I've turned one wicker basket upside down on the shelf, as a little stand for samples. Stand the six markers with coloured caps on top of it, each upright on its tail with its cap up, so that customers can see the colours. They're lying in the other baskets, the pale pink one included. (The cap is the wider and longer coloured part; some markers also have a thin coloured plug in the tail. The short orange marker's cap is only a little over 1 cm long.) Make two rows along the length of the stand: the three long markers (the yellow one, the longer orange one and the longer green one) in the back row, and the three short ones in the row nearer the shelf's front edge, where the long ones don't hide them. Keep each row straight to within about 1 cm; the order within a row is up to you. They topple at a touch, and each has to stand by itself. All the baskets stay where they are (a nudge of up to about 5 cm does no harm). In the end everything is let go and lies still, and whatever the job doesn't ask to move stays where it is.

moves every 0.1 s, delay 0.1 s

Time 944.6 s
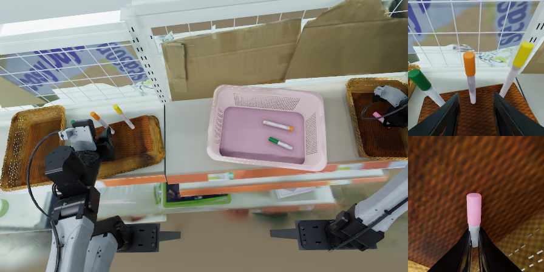C566 R640687336499600499580502561012 L416650322491536593600500509043

R501461502 L542497497501517491500
R502450507504500498490 L548500501500519489500
R501443508506499498490 L548501502499519487500
R488448504507498501490 L548502503498519487500
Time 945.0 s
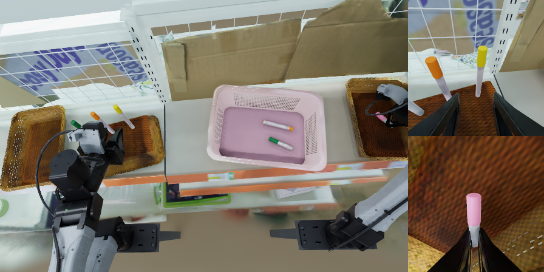C566 R638681333495600494579508560012 L428648321509533594600495492043

R477454503509496503490 L548503503498519487500
R466463501509494507490 L548503502498519487500
R456472498508493511490 L547503500497519487500
R451479496507492513490 L547503499496519487500
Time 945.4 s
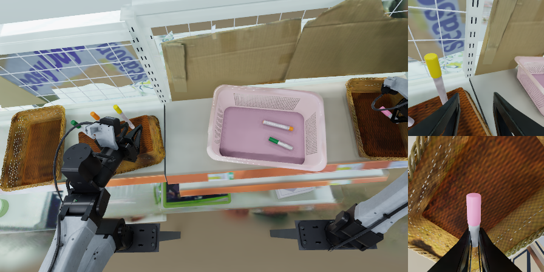C566 R633670332492600497578508562012 L442648324531530590595485472043

R450481496507492514490 L548503499496520487500
R449480497507492514490 L548502499496520487500
R448479497508492515490 L548503499496520487500
R448479498508492515490 L548501498496520487500
